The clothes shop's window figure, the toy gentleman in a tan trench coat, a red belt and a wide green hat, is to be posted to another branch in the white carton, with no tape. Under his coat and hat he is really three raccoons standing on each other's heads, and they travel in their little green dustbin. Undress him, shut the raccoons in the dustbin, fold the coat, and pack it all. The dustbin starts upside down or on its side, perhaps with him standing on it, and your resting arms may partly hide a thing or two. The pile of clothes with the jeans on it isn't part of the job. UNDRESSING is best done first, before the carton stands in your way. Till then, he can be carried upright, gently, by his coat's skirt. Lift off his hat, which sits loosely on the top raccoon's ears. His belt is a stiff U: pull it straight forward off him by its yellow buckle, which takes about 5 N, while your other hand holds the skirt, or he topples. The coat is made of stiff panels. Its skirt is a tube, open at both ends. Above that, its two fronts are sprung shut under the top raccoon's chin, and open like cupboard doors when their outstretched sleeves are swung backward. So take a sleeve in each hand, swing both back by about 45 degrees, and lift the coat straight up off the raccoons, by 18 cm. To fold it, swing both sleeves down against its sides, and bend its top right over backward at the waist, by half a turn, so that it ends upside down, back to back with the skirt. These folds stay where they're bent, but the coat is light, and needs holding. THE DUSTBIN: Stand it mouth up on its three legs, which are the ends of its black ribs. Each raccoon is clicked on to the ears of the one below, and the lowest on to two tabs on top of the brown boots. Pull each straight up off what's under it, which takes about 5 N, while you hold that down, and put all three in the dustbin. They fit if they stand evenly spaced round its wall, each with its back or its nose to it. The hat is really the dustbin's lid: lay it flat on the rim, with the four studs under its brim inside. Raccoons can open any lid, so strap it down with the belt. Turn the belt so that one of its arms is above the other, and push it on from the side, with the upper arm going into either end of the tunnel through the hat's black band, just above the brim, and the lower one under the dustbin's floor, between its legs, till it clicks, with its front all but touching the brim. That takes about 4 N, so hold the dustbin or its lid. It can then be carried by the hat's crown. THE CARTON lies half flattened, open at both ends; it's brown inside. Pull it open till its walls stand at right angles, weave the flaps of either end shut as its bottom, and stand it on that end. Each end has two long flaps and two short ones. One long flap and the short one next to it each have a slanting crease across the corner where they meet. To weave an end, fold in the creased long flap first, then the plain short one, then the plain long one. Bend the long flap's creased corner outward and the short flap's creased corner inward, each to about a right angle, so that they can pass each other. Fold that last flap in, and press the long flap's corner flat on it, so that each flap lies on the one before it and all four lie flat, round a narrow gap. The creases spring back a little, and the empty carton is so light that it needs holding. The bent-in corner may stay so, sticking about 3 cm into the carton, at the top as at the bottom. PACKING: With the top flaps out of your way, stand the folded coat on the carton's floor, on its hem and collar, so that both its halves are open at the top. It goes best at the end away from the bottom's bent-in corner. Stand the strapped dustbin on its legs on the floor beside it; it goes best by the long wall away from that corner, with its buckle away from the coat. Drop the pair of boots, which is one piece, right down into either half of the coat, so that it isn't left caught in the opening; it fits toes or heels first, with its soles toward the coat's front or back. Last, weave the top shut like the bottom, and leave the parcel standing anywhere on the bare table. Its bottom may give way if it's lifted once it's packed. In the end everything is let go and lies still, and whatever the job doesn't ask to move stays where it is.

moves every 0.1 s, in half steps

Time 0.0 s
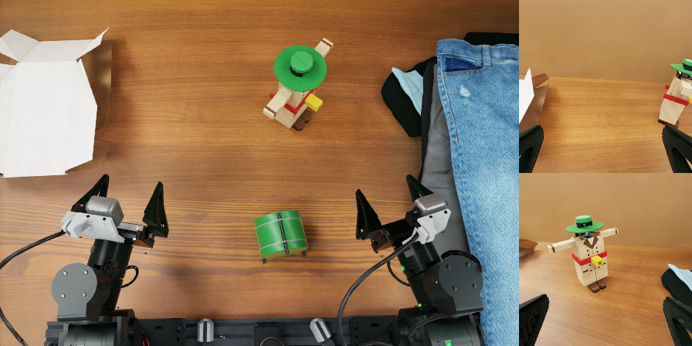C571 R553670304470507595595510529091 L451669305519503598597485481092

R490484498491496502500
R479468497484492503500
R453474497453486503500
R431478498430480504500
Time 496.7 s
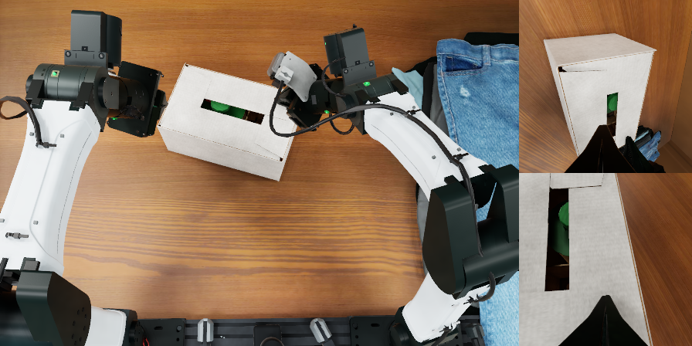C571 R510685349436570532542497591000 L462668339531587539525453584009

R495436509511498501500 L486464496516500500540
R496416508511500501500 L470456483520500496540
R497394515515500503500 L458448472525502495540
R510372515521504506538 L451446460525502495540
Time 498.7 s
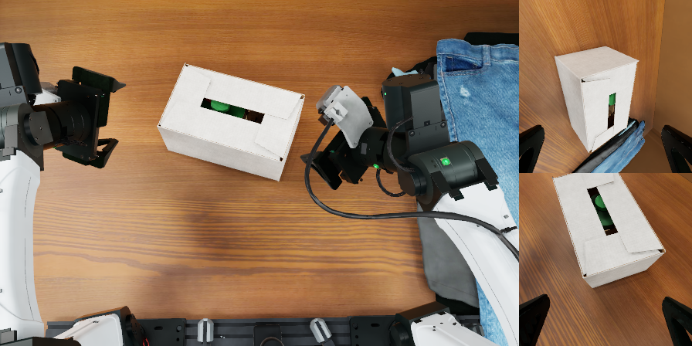C571 R526663321444571544563501578090 L446658330536577552521439576091

R498466510512500505500 L502494499
R498466510511500504500 L502494499
R498466510512500505500 L500492500
R498464510512500505500 L500494500
R498464510512500505500 L500494500
R498464510512500505500 L500494500
R498464510512500505500 L500494500
R498464510512500505500 L500494500
R498464510512500505500 L500494500
R498468507509500505500 L502492499
R498470504508500504500 L502494499
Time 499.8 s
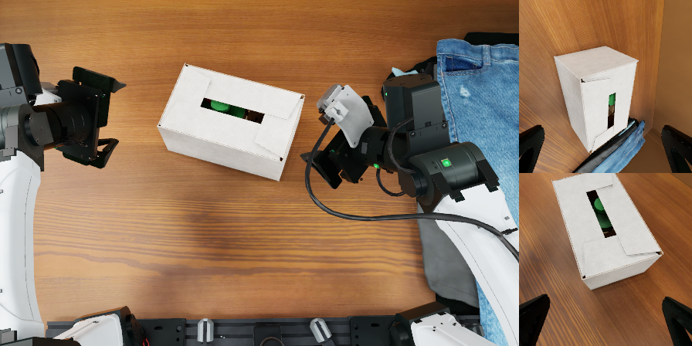C571 R526662321444570545563500578090 L446659330536577552522439576091

R498474504507500505500 L502494499
R498476507505500503500 L502496499
R499478506505500503500 L500496500
R498478507505500503500 L502496499
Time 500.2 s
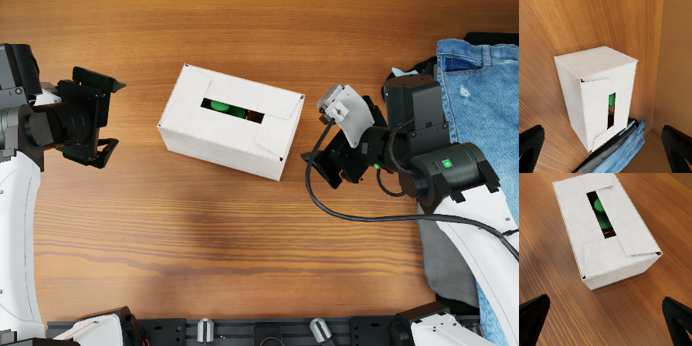C571 R526662321444569545563500578090 L446659330536577552522438576091

R498478507505500503500 L502496499
R498478504505500503500 L502496499
R499478506505498503500 L500494500
R499478506505498503500 L500494500
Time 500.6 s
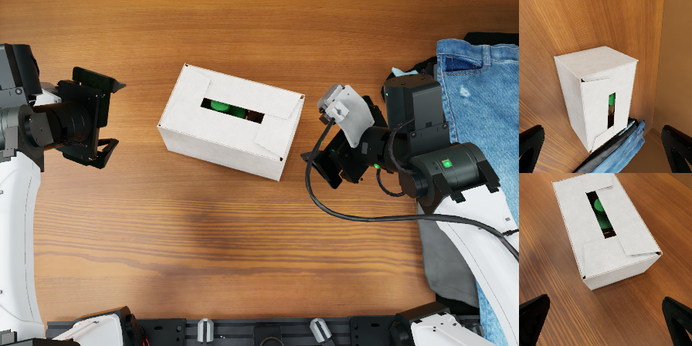C571 R526662321444569545563500578090 L446659330536577552522438576091

R497476505505498503500 L500494500
R497478505505498503500 L500496500
R497476505505498503500 L500494500
R498478507505498503500 L500496500
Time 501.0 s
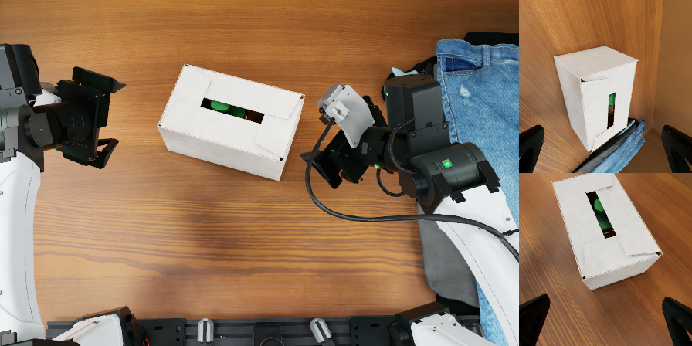C571 R526662321444569545563500578090 L446658330536577553522438576091

R497476505505498503500 L500496500
R497478505505498503500 L500496500
R498476507507498502500 L500496500
R498478507505498503500
R498478507505498503500
R498476507505498503500
done
